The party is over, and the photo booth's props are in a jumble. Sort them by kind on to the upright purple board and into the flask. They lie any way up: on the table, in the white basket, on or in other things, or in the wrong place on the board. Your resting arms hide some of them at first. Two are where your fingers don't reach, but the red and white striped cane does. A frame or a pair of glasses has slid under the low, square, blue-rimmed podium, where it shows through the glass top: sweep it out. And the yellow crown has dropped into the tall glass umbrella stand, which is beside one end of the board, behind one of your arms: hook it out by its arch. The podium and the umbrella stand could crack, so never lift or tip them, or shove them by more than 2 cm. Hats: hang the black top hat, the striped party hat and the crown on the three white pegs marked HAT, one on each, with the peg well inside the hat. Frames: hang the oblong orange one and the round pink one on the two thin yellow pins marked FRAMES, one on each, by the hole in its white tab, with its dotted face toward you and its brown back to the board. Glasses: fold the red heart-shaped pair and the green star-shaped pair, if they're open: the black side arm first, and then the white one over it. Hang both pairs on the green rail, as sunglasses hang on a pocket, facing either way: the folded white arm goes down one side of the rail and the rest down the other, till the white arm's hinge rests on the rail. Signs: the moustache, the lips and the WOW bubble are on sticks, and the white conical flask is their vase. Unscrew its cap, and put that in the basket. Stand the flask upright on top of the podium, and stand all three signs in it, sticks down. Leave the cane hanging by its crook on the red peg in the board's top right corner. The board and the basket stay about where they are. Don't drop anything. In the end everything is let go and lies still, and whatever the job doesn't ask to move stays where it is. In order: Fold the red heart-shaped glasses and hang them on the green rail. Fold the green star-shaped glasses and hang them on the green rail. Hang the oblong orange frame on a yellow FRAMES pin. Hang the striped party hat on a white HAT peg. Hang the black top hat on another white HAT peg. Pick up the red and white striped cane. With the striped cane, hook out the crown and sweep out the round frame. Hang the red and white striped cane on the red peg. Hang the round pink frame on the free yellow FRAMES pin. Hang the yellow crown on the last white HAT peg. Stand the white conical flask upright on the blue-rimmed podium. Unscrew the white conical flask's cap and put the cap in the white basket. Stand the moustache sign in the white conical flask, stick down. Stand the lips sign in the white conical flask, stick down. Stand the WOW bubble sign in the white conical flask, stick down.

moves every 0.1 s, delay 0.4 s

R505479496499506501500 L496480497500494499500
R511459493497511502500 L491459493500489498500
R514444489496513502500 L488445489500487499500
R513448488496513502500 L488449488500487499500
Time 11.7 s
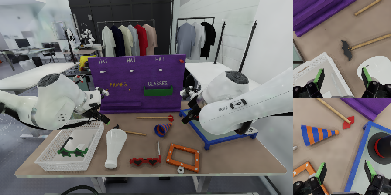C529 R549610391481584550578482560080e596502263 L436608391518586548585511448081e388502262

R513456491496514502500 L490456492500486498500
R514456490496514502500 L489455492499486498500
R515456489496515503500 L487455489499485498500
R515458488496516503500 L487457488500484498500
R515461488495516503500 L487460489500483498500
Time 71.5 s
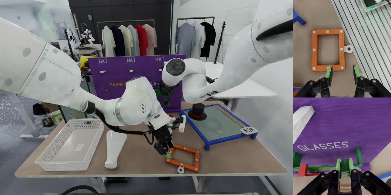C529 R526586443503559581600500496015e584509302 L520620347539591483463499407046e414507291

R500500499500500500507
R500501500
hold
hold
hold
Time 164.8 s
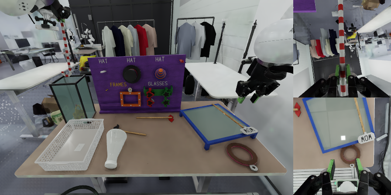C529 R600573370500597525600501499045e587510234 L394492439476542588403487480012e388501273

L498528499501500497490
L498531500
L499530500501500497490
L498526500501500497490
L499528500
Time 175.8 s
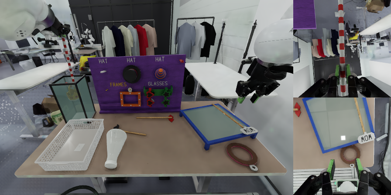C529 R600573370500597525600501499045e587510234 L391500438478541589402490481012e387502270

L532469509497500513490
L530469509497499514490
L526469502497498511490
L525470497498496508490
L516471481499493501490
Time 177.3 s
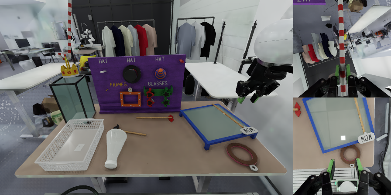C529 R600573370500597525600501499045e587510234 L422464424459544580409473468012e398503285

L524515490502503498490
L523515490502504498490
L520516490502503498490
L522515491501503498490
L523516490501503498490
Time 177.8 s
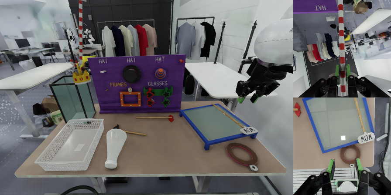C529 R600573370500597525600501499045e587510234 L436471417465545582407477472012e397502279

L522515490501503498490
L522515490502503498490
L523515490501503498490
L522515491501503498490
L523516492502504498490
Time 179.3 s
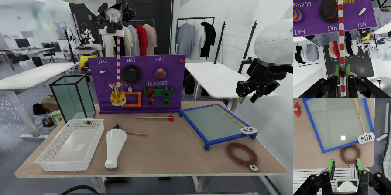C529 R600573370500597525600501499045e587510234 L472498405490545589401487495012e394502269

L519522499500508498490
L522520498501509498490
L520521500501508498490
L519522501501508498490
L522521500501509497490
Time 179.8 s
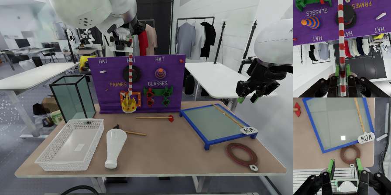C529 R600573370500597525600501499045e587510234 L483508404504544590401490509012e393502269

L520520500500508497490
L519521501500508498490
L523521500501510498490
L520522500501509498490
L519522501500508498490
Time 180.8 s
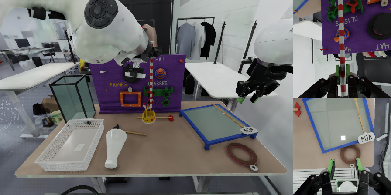C529 R600573370500597525600501499045e587510234 L506531404535542583408497540011e397502276

L511511500500505499490
L508510501500504499490
L506504500
L505504499501502499490
L505505500
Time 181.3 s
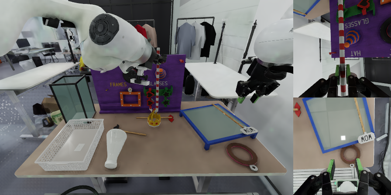C529 R600573370500597525600501499045e587510234 L511537404543542580412499547011e399502279

L505506501500502499490
L505504501500502499490
L504502500
hold
hold
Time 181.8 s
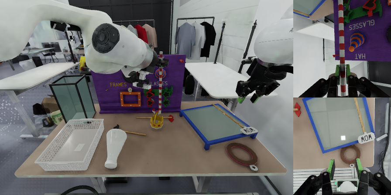C529 R600573370500597525600501499045e587510234 L514540404546541579414499551011e400503282

hold
hold
hold
hold
hold
hold
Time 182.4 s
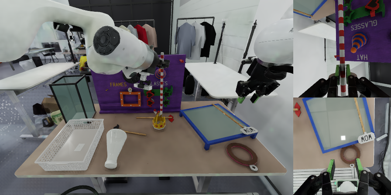C529 R600573370500597525600501499045e587510234 L515541404547541578414500552011e401503283

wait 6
L500505500
L500509500
L500512500
L501511501
L500511500
L501511500
L501512500
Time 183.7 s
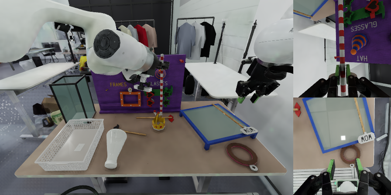C529 R600573370500597525600501499045e587510234 L515543404547541578414500552011e401503284

L501512501
L501509501
L501506501
L501506500
L501508500
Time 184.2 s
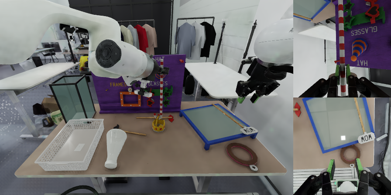C529 R600573370500597525600501499045e587510234 L515549404547541578414500552011e402503285

L500508501
L500507501
L501505500
L501503500
hold
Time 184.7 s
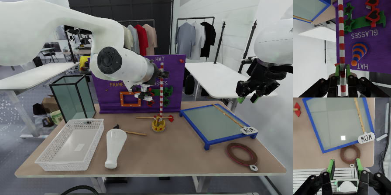C529 R600573370500597525600501499045e587510234 L515553404547541578414500552011e402504286

hold
hold
hold
L509500496
L516500492
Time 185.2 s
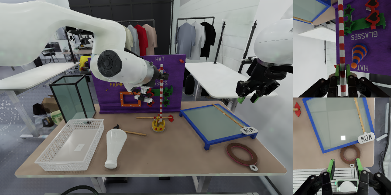C529 R600573370500597525600501499045e587510234 L515554404547540578414500552011e403504287

L520500490
L517501491
L513492494
L511484495
L507470497
L503465497
L501462498
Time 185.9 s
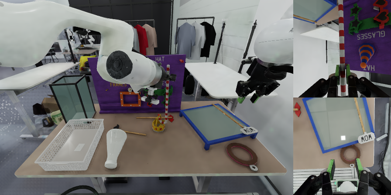C529 R600573370500597525600501499045e587510234 L523553399548540578415500552011e404504287

L502464498
L502481498
L501495499
L499505500
hold
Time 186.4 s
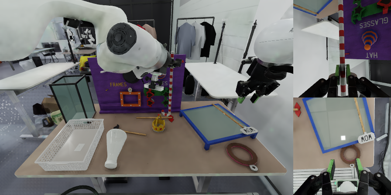C529 R600573370500597525600501499045e587510234 L526535398548540578414500552011e404503284

hold
hold
hold
R489499504499498500490 L493507495495496495490
R478497507498496501490 L487515489491492489490
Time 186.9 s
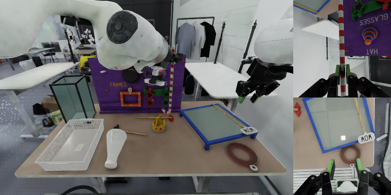C529 R600573370500597525600501499045e588510235 L526534398547541578414500552012e403503282

R471496510497494503492 L482520485489491488490
R475496510497494503500 L482518485490491488490
R476496510497495503500 L484517487489491487490
R474496510497495502500 L484518487489490487490
R474496509497495502500 L484518487490490488490
R475496509498495502500 L484518487490490488490
R475496509498497502500 L484518487490490488490
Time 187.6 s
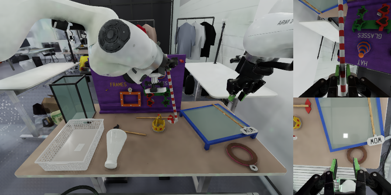C529 R587572374494598521600505508035e590507240 L518542392544545578411528535012e399502277

R474496509497499502500 L484518487489491488490
R474496510496500502500 L483518486489491487490
R475496510497500502500 L483518487489491487490
R475496510497502502500 L483518487490490488490
R474496509497503502500 L484518487490489488490
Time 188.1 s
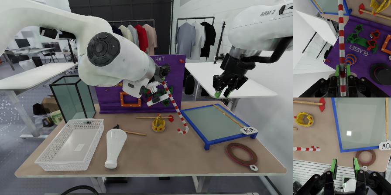C529 R574570378489598516599509515035e591505248 L511552386541549577416554511012e396502270

R474496510497504502500 L484518486491489488490
R475497510497504502500 L483518486491489488490
R476497509497505502500 L483518486491489488490
R476496508497506502500 L483518487491488488490
R477496508497506501500 L483518486491488488490
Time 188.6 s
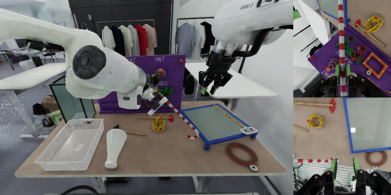C529 R560568383486598511599513511035e591503257 L502561379539554575432572484012e392502263

R477497508497506501500 L483519486490488489490
R479497509497507501500 L483519486490489488490
R482497508498508501500 L483519487491488488490
R482497507498508501500 L482518487491488488490
R482497506498507501500 L483518487491488489490
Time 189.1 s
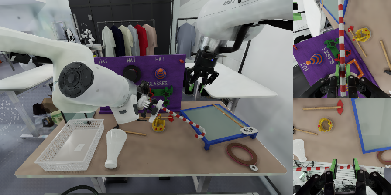C529 R548566387484598507599516500035e590502266 L494570372536558573456580459012e390503255

R483498507498508501500 L484517487491489489490
R485498507498509501500 L485516488491488488490
R486498506499509501500 L488513490491488488490
R486498506499509501500 L490510492492488489490
R486498506499509501500 L494507494492487489490
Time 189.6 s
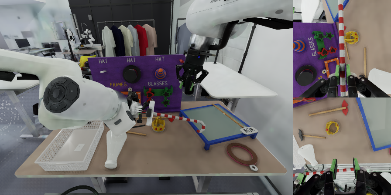C529 R538565390482598505597519485035e589502272 L485580366533562571485578439012e388505248

R486499506498509501500 L495505495492486489490
R486499507499509501500 L496504497492486490490
R487499507499509501500 L497503498492486490490
R486498506499509500500 L498503498492486490490
R486498506499509500500 L498502497492486490490
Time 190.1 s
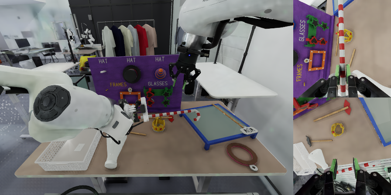C529 R531563392480598505593521469035e588502277 L481585363531566569518567428012e386506244

R486498506499509501500 L497502497492486490490
R487499506499509501500 L497502498492487490490
R492500504499505500500 L499502498496492494490
R493500504500504500500 L499502498496493495490
R493499504499506500500 L498502498495491494490e497499502
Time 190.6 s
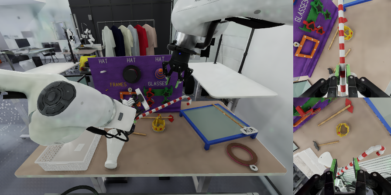C529 R524562395479598506586522453035e587503281 L479586362527570566549550428012e386507243

R491498504499506500500 L497501499495492494490e495499503
R494500503500503500500 L500500499497496497490
R497500503500503500500 L499502499497496497490
R496500503500504500500 L499502499496494495490
R493499504500505500500 L499502498496493495490
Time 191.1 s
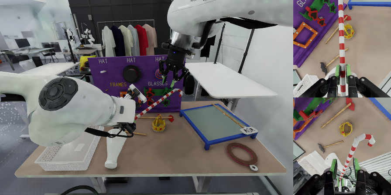C529 R519562396479597507580522444035e587503284 L479587361525572564565536433012e385507243

R492500505500505500500 L499502498496493495490
R496500503 L499502498497496497490
R499501502
R500500501
hold
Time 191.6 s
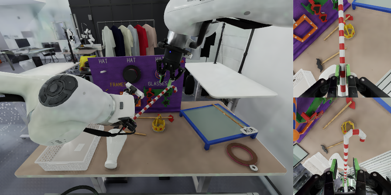C529 R516561397478597508576522439035e587504286 L478587361525574563575527439012e385507243

hold
hold
hold
hold
hold
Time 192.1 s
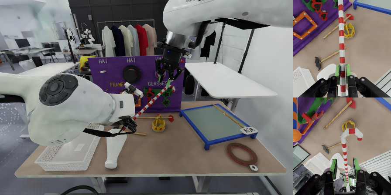C529 R516561397478597508575522438035e586504286 L478588361525574562575526439012e384507243

hold
R498511501500500502500
R497520502501499503500
R497518501501499503500
R498512500
R498509499501500502500
R498510500
R499510500
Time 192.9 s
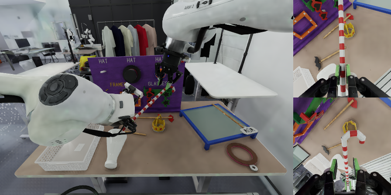C529 R515568398476597509575524439035e586504286 L478588361525574562575526439012e384507243

R498505499
R498507500
R498505500
R499505501
R498505500
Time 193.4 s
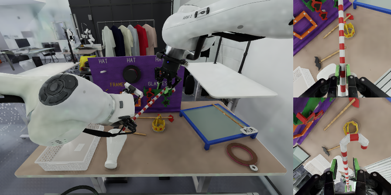C529 R514572398475596509575526439035e586504286 L478588361525574562575526439012e384507243

R498507501
R498506501
R499503500
hold
hold
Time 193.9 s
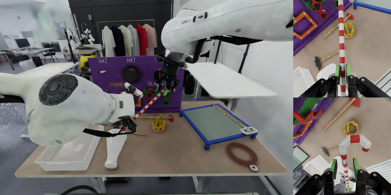C529 R513575399475596509575526439035e586504286 L478588361525574562575526439012e384507243

hold
R501499500500500500464
R501499500500500500464
R501500500500500500467
R500500500500500500476
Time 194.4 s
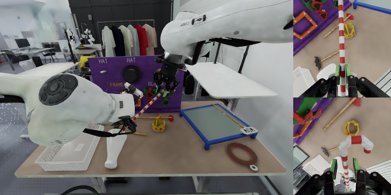C529 R513576399474596509575526439035e586504287 L478588361525574562575526439012e384507243

R500500500500500500486
R500500500500500500488
R500500500500500500488
R500500500500500500488
hold
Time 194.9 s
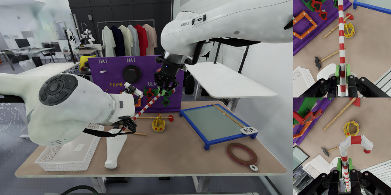C529 R513576399474596509575526439012e586504287 L478588361525574562575526439012e384507243

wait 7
L500500501500500500524
L500500501500500500524
L500500500500500500523
L501500500500500500514
L501500500500500500506
hold
hold
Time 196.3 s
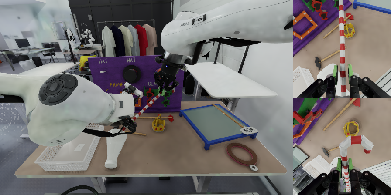C529 R513576399474596509575526439012e586504287 L478588361525574562575526439030e384507243

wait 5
L496490492
L493481484
L487473478
L483474478
L487483486
R503499503506497496490 L487491496
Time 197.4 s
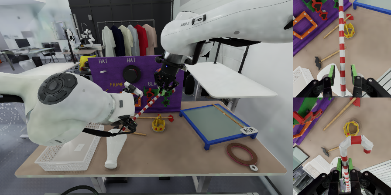C529 R513576399474596509575526439012e586504287 L477584358525574562575526440035e381508241

R505497505513495491490 L485497503
R505497505516495490490 L481497506
R504498505516495490490 L481495503
R510497511516495491490 L482496502
R511495514516494491490 L482496504
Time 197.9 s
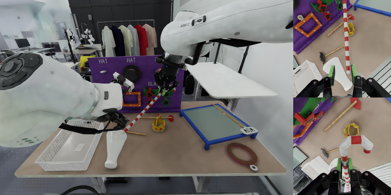C529 R514575401480596517579526445012e586504285 L470576354524574562576526440035e369514233

R516492518515494491490 L481496504
R519490522515495490490 L481496504
R522488526514496491490 L483496503
R522488525513496493490 L485497503
R519490521510496494490 L488498503
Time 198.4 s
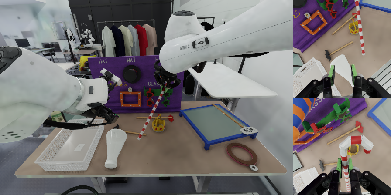C529 R519572406492590543589526461012e586503277 L461573356524574562576526440035e365517231

R520490522510496494490 L488498503
R519488524511496493490 L486497503
R519489523511496494490 L487498503
R518491521512496494490 L485497503
R517490521514495492490 L484497504
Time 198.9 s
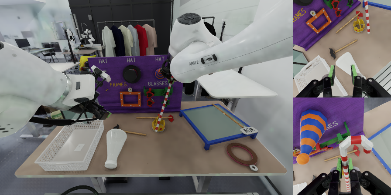C529 R530566418500579561594520474012e587502276 L453571358525574562576525440035e361520229

R512494514510497495490 L487497503
R508496510510497495490 L488498502
R506494511513495492490 L485498504
R509494511515495492490 L481497505
R506499507512496494490 L484497504
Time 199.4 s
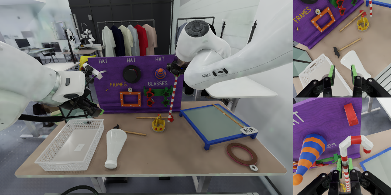C529 R540561429504564576598513484012e587502277 L446569361525574562576525440035e358523227

R501497504510497495490 L489499502
R499497503506498497490 L493499502
R501498503505498498490 L494499501
R501498503505498497490 L494499501e492504502
R501499503506498497490 L492499501e491504501
